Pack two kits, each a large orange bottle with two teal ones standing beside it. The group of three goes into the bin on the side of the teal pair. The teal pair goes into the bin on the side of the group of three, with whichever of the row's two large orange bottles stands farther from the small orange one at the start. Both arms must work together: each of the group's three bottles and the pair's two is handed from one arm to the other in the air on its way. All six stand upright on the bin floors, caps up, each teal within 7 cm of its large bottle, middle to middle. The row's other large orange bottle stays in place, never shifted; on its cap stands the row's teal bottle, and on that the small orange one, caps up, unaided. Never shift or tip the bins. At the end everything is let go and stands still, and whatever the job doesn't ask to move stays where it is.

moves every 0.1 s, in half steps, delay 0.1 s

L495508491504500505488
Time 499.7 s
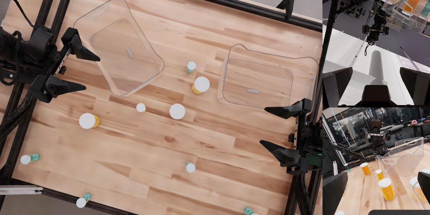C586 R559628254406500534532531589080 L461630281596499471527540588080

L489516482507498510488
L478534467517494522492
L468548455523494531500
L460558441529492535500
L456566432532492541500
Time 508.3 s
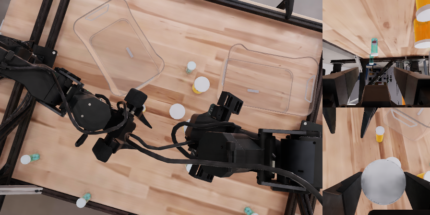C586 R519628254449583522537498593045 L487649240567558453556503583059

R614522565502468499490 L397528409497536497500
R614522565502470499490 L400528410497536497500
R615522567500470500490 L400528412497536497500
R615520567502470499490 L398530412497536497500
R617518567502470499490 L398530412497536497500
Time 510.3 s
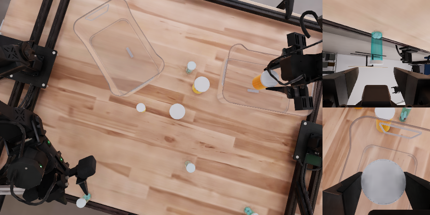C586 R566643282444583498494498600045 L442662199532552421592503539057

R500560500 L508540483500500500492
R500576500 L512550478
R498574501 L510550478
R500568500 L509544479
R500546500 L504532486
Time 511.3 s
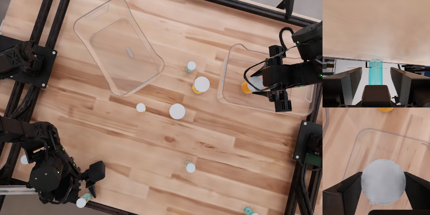C586 R566664282444583498494498600045 L445676194532552421592503539048

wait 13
R500500500500498500516 L500500500500498500460
R501500502500500500516 L498500501500500500460
R498486501500500500514 L498500501500500500465
R498470499 L501500502500500500478
R476446490499504498500 L502482499500498500478
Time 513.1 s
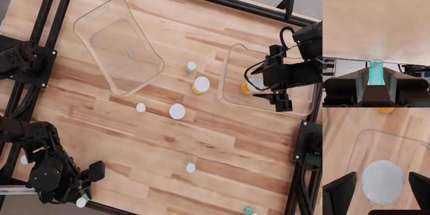C586 R565662282444583498493498600060 L445676194532552421592502539022

R455430480499510498500 L502464501500500500478
R422432466499518498500 L521444523500492500490
R400444456499522498500 L542430544500484500490
R390448450499524498500 L569440574500472500490
R391450452499526498500 L587456594500466500490
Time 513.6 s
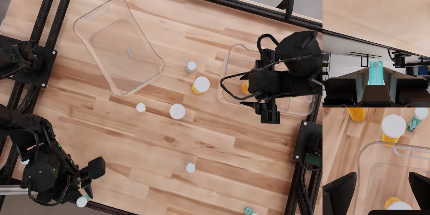C586 R549647274447584504506499600060 L450665200538552424589502546022

R393452451498524499500 L595464602500464500490
R391450452498524499500 L595462602500464500490
R391450452499524496500 L593464602500464500490
R390448450499524496500 L593462600500464500490
R391448452499524498500 L593462600500462500490
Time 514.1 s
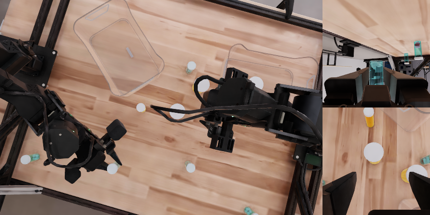C586 R522635262451586514526499597060 L474655225561552440570502572022

R393450453499524498500 L595460600500462500490
R406462460499520498500 L581466589500468500490
R420474467499518498500 L572468579500472500490
R445490480499512498500 L548478551500482500490
R464496489499508498500 L531486535500488500490
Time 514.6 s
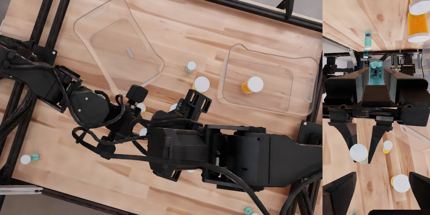C586 R499626252456587522542498591060 L494646246575552459547502588022

R483502499 L514496513
R494502500 L505498505
hold
hold
hold
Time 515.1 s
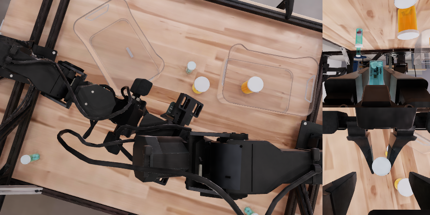C586 R496627251458588523544498590060 L496645249576552461544502590022

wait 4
R495510504501500502489
R489524505500500500489
R483536507500500500493
R481540507
R487530506
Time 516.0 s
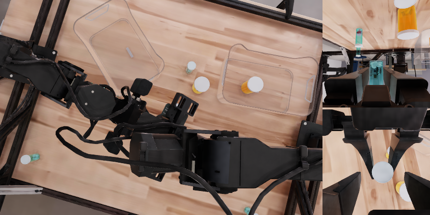C586 R494631252457587523545498589049 L496645249576552461544502590022

R493520504
R497508503
hold
hold
hold
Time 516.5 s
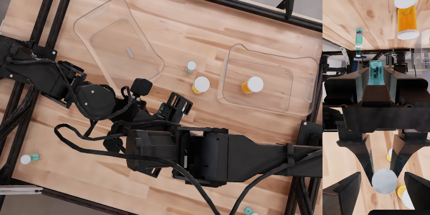C586 R492635253457587523545498589049 L496645249576552461544502590022

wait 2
R502500499500500500460
R502500499500500500460
R502502499500498500464
R500500500500500500476
R500502500500500500476
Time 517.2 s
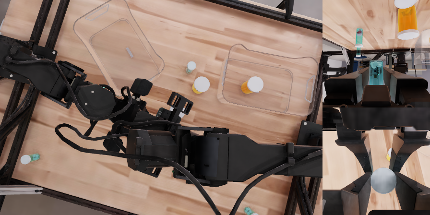C586 R492635253457587523544498590026 L496645249576552461544502590022

R500500500500500500476
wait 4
L500500500500500500526
L500500500500500500526
R507488496 L485502506500500500522
R516478491 L470502513500502500505
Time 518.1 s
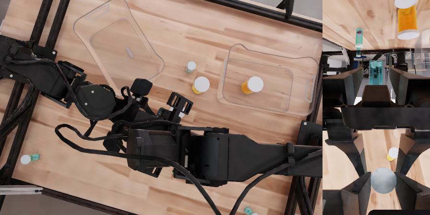C586 R492635253458588523544498590026 L496645249576552461544502590044

R545468498500504500490 L437510512500520500500
R570460505500508500490 L410512505500536500500
R591484535500516500490 L401520489500556500500
R600506559500520500490 L403522473500568500500
R605522578501524498490 L403524467499574498500
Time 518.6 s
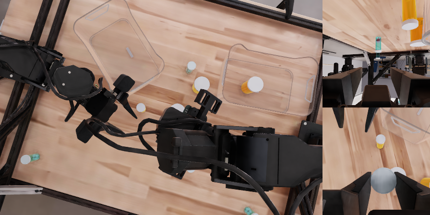C586 R508628256459588526550498587026 L478647250563551441567504574047

R605520578502526499490 L401524468499574498500
R605522578500526500490 L404522469499574498500
R605520578500526500490 L404522469499574498500
R605520578500524500490 L404522469498574499500
R607520578500524500490 L404524471498572499500
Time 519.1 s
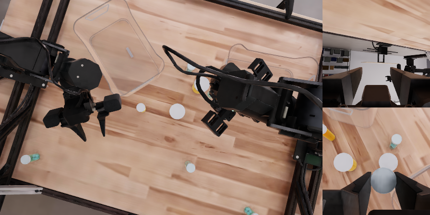C586 R535633276466587535569498573026 L455651241515548414598505519047

R607520576500524500490 L403522472498572501500
R605520576499524498490 L403522472498572499500
R586530563499520498490 L404522471498572499500
R568540549500516500490 L404522471497574497500
R537540527500508500490 L405522473498574499500
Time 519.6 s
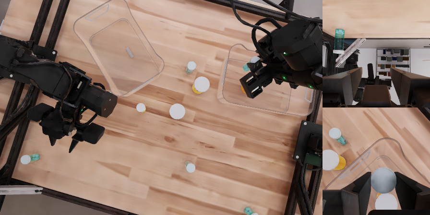C586 R560639294474588540581498558026 L431656233460545420590504457047

R518532512 L403522473498572499500
R505518503 L414520476498564499500
R502506501 L426518481498556499500
L451510489498538501500
L469506492500524500500
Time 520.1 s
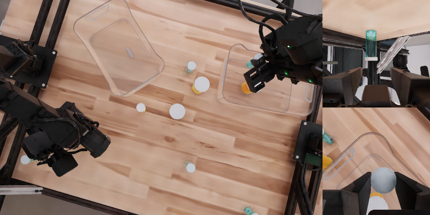C586 R564644296475588541583498556026 L410660226424543451555501416047

L488504495500510500500
L494502500
hold
hold
hold
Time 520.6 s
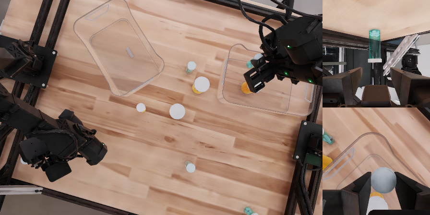C586 R564644296475588541583498556026 L407661226421543457548501412047

hold
R499518498 L495512497
R498534499 L490524494
R499560496 L483542492
R499576496 L478554490
R501578498 L478552490
R502568499 L482546488
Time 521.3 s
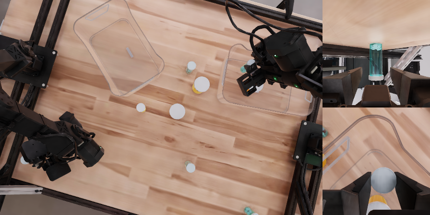C586 R563656296474588541582498557026 L403670224421544457548501412047

R500546500 L488532493
R500530500 L491520496
R500512500 L495508497
R502506499
hold
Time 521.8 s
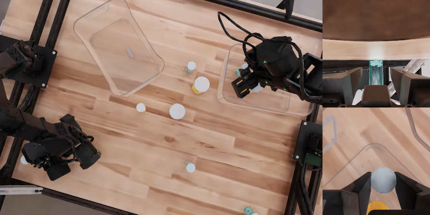C586 R563665296474588541582498557026 L401676223421544457548501412047

hold
hold
R500498500500500500524 L500500500500500500460
R502500499500500500524 L500500500500500500460
R500482500502500499520 L502500499500500500465
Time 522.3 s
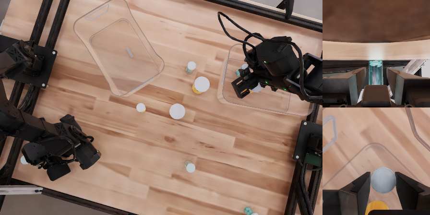C586 R563665295474588540582498557036 L401676223421544457548501412028

R500468500 L500500500500500500478
R492430494 L500484500500500500478
R484404486498496501500 L499470502500500500478
R449404460498488499500 L504438505501498502490
R422420439497480497500 L509412504500496500490
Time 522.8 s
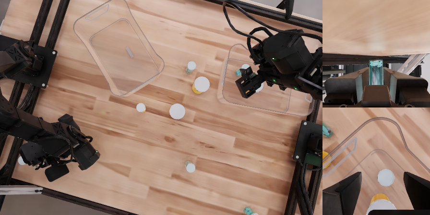C586 R560650293474588540581497558048 L401671223421544457548501412022

R404430425495476497500 L541424511500480500490
R404432425495478497500 L568450520500468500490
R403436423495478497500 L596474529500454500490
R403436422497476497500 L605480533500450500490
R413448433496478495500 L612484535500446500490
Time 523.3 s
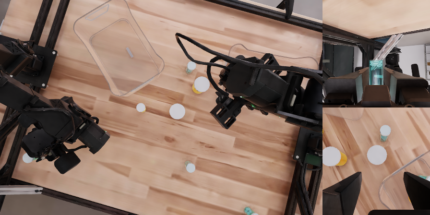C586 R536633275469590531568498573048 L416658227434544439569501427022

R421456441497482497500 L611484533500448500490
R446478463498488499500 L609484533501448502490
R464492475498492499500 L611484533498446501490
R483500490 L613482532498446501490
R493500498 L612482535499448502490
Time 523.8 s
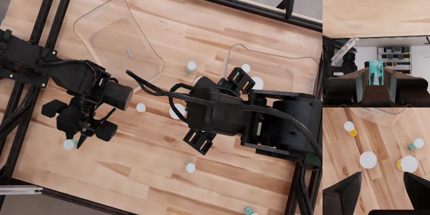C586 R521626265468591526559498581048 L445654236469544416594502466022

L612482535498448501490
L612482535500446500490
L609482533498446501490
L612482535498446501490
L612480535498446501490
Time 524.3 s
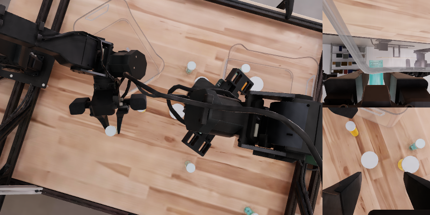C586 R521626264468591525559498581048 L473650245510543410599502512022

L612482535499446502490
L612482535498448501490
L612482537498446501490
L610482537498446501490
L610482535498446501490
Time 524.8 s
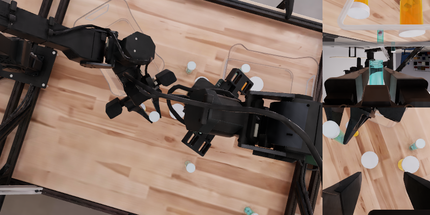C586 R520626264468591525559498581048 L501647255549544425583502555022

L596484531498454501490
L583486528498460499490
L555492520498474501490
L534494511500484500490
L514498504498492501490
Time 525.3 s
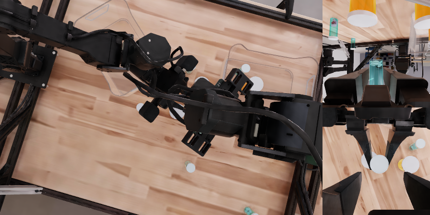C586 R520626264468591525559498581048 L520644262571544445560502580022

L505500503
hold
hold
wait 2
R497512503
R494524508
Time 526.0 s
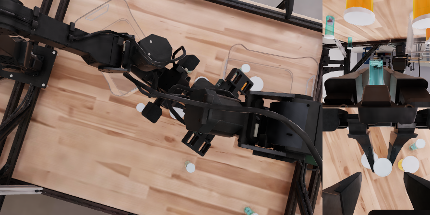C586 R520627264468591525559498581048 L521644262572544447558503581022

R490536509
R486542510
R490530507
R493518506
R499506502
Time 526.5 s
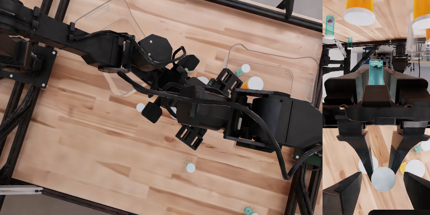C586 R518634266469592525559498581048 L521644262572544447558503581022

R500504500
hold
hold
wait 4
R500500500500500500460
R500500500500500500460
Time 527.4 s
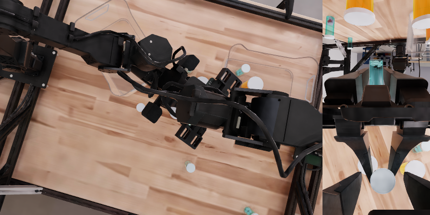C586 R518635267469592525559498581042 L521644262572544447558503581022

R500498500501500502465
R500500500500500500475
R500500500500500500475
R500498500500500500475
hold
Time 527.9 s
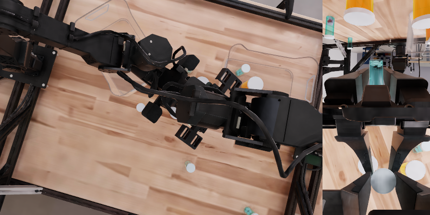C586 R518635267468591525559498581026 L521645262572544447558503581022

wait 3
L500500500500500500540
L502498499500500500540
R509486495 L489500512502500501540
R521476486 L474504518502500501520
R552470487500496500490 L473516543508494514506
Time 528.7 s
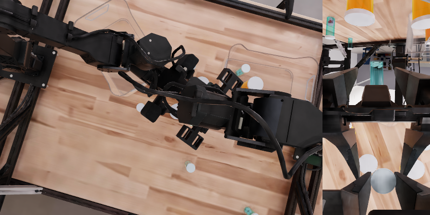C586 R519634266468592525558498581026 L520645263572545447558503581064

R579472492500490500490 L477526558516490527500
R605502518499482498490 L499538571525482545500
R619530539501474498490 L520546569532476553500
R628546547501472498490 L526540561531478551500
R628544547501470498490 L522538554528480546500
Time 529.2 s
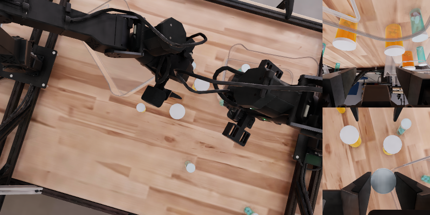C586 R542633270466592521547498588026 L518652278558574466547504588067

R626544548499472498490 L514526535517488531500
R628544549499472498490 L509516524511492518500
R614536543500474500490 L503508510505496509500
R600532536500476500490 L501502504
R567522525500484500490
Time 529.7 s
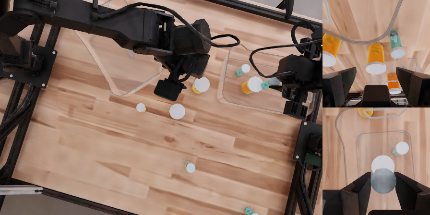C586 R572642281461592512525498597026 L520657286544588480539501592067

R542514515500490500490
R516506506
R504504501
hold
hold
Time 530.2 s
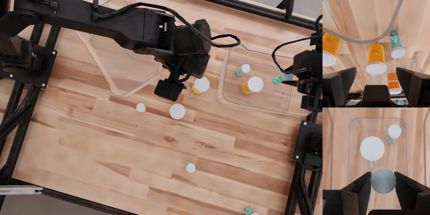C586 R579644284460591509519498598026 L520657285544588480539501592067

hold
R500518500 L509506495
R502534499 L519514493
R499560498 L531524485
R500576500 L541534482
R500576500 L541532482
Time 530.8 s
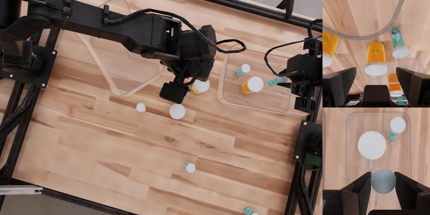C586 R579653284460591509519498598026 L525661283544588480539502592067

R500566500 L535528484
R498544501 L524520489
R500528500 L515512494
R498512501 L507504496
R500504500
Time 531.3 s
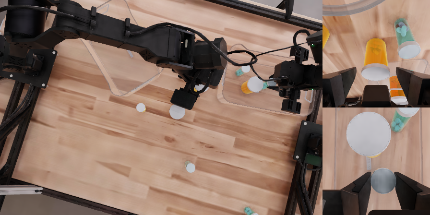C586 R579665284460591509519498598026 L531666281543588480539501592067

hold
hold
hold
hold
hold
R499500498500500500523 L501500502499500498460
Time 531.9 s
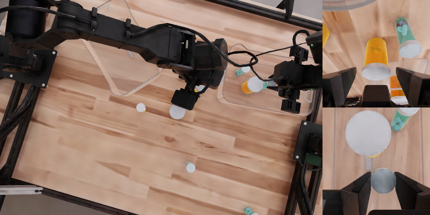C586 R579665284460591509519498598026 L531666280544588480539501592067

R498500501500500500523 L501500502499500498460
R500484500500500500520 L500500500500500500460
R500466500 L499500498500500500460
R493438491501498502500 L500484500500500500460
R487420485499496504500 L498470501500500500460
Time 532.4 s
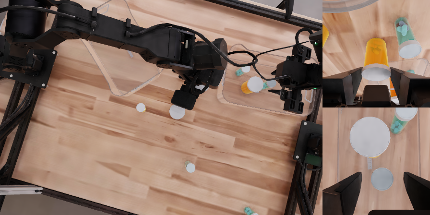C586 R579661284460591509519498598048 L531666281544588480539501592045

R458446456500492515500 L498428501
R437482431500490521500 L498398499
R418508409499486527500 L492380500
R411514400500486531500 L487380504500496500490
R406516396501484533500 L461412515499480504490
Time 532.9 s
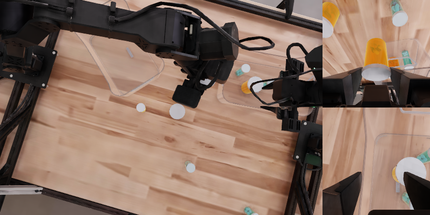C586 R565653268446584505510500599048 L531645281544588480538501592045

R407516398499486534500 L435444527500466506490
R407516398499486534500 L410478536498456507490
R408516397499486534500 L399492541498452507490
R410514397501484533500 L394504543497450505490
R410514397501484533500 L392510543499450502490
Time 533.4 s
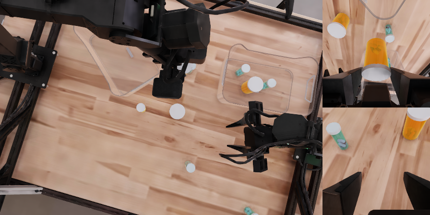C586 R542657242424565496497502600048 L511634288543590495507502600045

R420514408500486529500 L390518544500452500490
R430512422501490525500 L390524546500452500490
R454508449501494516500 L394530543499454498490
R471504465499494511500 L396536542499454496490
R486504487 L408536536501460496490
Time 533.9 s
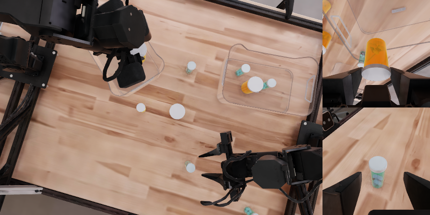C586 R525659223413548489487498599048 L483638299542590514466501594045

R496502495 L423534530501466496490
L450524521501478496490
L468516513501486496490
L485506506499494498490
L494502502
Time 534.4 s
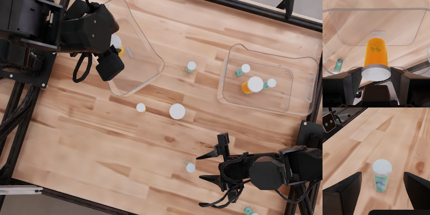C586 R524660222413547488486498599048 L468644304540588525446501584045

hold
hold
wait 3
R494510500 L502518499
R489522499 L502534499
R479538498 L500560500
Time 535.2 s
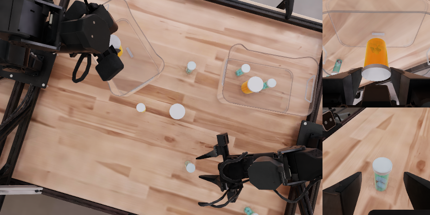C586 R523661222413548488486498599048 L468646304541588525446501584045

R472548497 L502576499
R474548495 L502576499
R478542496 L502568499
R485530498 L502546499
R489518499 L500530500
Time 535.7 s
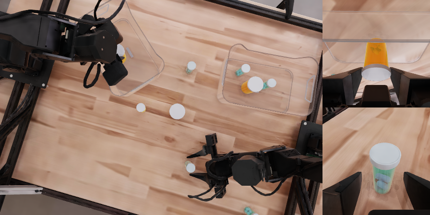C586 R518672221413548488486498599048 L468662304540588525446501584045

R495508497 L500512500
L500504500
hold
hold
hold
R501500502500502500460 L500500500500500500515
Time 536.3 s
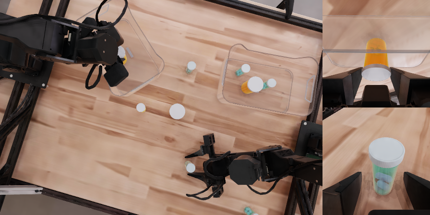C586 R517674221413548488486498599048 L468665304541588525446501584045

R501500502500502500460 L500500500500500500515
R500500500500500500465 L500486500500500500514
R500498500501500502479 L500470500
R500500500500500500479 L502438493
R502500499500500500479 L505412488500504500500
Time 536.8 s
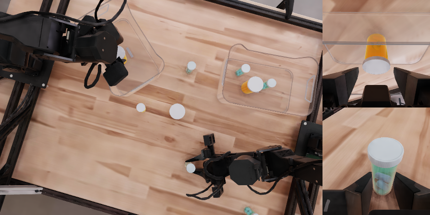C586 R517674221413547488486499599022 L468661304540588525446501584059

R499484498 L527412457500514500500
R498472501 L545426431500520500500
R493444519 L558440411501526502500
R484422540500502500490 L563444405499528502500
R471420575502506499490 L565448400499528502500
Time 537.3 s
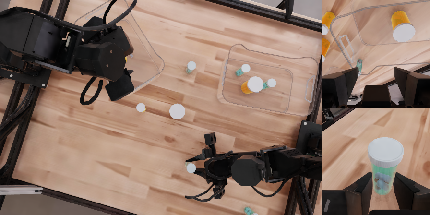C586 R516666224413547489487499599022 L478642290543588518459501591059

R463428598502506499490 L565448400501528502500
R459434611500506500490 L565448400501530502500
R458434610500506500490 L564448403501530502500
R464442593 L560458417500526500500
R470452579500504500490 L553472431500520500500
